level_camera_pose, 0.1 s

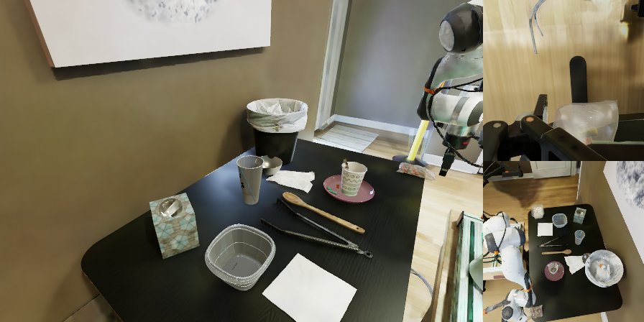R 824 520 835, 0 100 -1, -68 -1 -73, 88. Camera 566, -1 47 88, 100 3 0
R706630459500600499432499427088

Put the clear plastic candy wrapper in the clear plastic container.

R707640459500600499432499427088
